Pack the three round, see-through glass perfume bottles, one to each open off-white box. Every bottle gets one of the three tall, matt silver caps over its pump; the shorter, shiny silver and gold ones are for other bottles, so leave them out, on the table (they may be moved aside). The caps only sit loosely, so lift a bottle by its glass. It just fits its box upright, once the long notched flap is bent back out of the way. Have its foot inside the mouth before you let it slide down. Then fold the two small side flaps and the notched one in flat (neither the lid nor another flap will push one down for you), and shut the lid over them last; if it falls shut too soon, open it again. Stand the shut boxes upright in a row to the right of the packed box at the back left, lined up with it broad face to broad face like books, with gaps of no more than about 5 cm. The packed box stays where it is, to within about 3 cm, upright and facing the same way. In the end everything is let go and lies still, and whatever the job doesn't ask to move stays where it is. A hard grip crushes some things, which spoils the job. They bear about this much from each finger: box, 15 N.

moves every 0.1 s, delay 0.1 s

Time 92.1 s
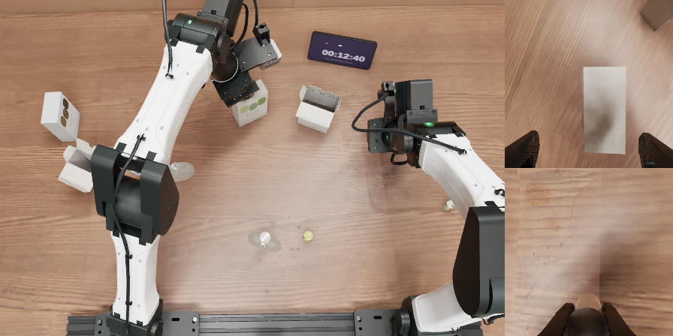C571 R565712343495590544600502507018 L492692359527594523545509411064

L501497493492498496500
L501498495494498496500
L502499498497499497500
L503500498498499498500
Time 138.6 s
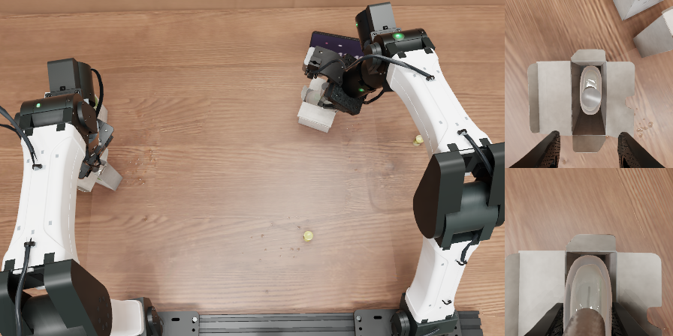C571 R534698354457590512535504594028 L419687319468594513541501591038

R499498500
R499498500
R499498500
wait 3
R499500500500500501514
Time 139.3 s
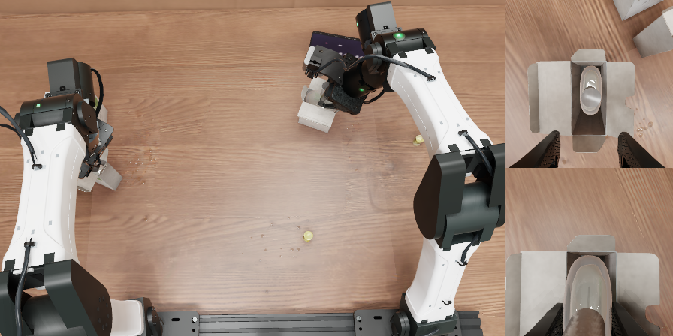C571 R534697354457590512535504594028 L419687319468594513541501591038

R499500500500500501509
hold
R499503499
R500505499
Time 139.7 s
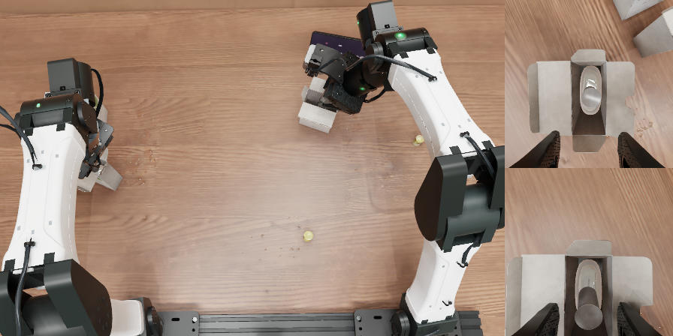C571 R533696355457589514535503594037 L419687319468594513541501591038

R500505499
R500505499
R503491500500500500500
R506477501
R509475500
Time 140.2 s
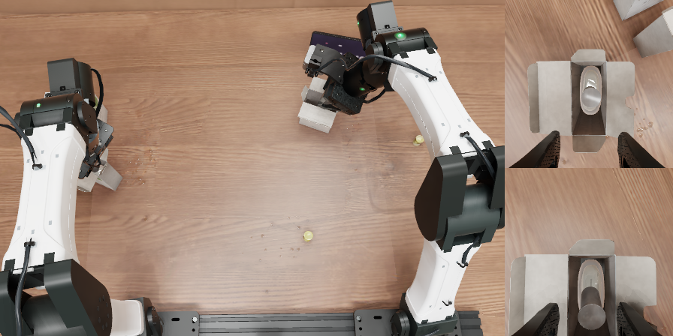C571 R533695353457590511535505594037 L419687319468594513541501591038

R509475506505499501500
R512484503503499500500
R512484502503499500500
R510483503504499500500
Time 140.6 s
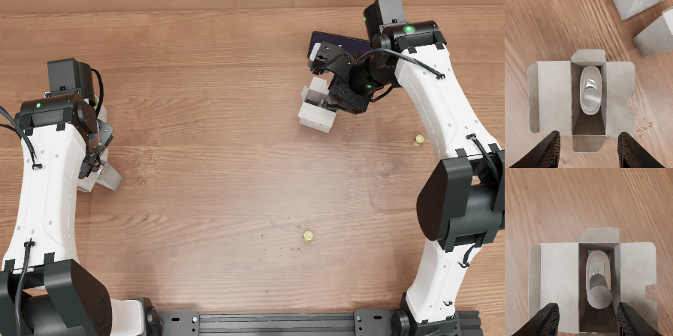C571 R536692352457590510536507593037 L419688319468594513541501591038

R509483503504499500500
R510482503505499500500
R508482504505498500500
R506483504505498500500
